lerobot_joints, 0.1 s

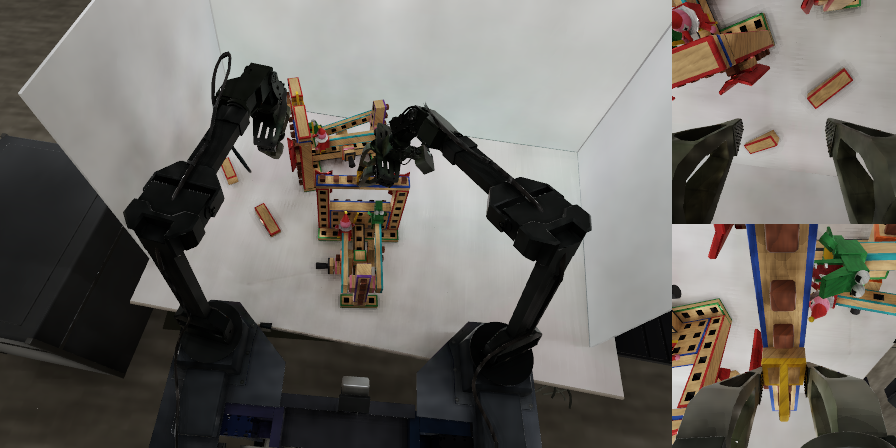R joints 26 14 1 28 65 103, 371 4 240, -3 47 -88, -100 -4 1, 31. L joints -12 6 -2 0 76 -99, 417 202 288, 15 -2 -99, -99 7 -16, 61. Camera -197 31 996, 50 3 -87, 7 -100 1
{"right_j1.pos": 25.7, "right_j2.pos": 13.6, "right_j3.pos": 0.8, "right_j4.pos": 28.3, "right_j5.pos": 65.4, "right_j6.pos": 103.3, "right_grip.pos": 45, "left_j1.pos": -12.0, "left_j2.pos": 6.5, "left_j3.pos": -2.0, "left_j4.pos": 0.1, "left_j5.pos": 76.3, "left_j6.pos": -98.7, "left_grip.pos": 90}

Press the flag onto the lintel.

{"right_j1.pos": 25.6, "right_j2.pos": 14.7, "right_j3.pos": 1.2, "right_j4.pos": 28.7, "right_j5.pos": 65.3, "right_j6.pos": 103.7, "right_grip.pos": 0, "left_j1.pos": -9.3, "left_j2.pos": 5.4, "left_j3.pos": -3.3, "left_j4.pos": 1.9, "left_j5.pos": 76.2, "left_j6.pos": -96.6, "left_grip.pos": 90}
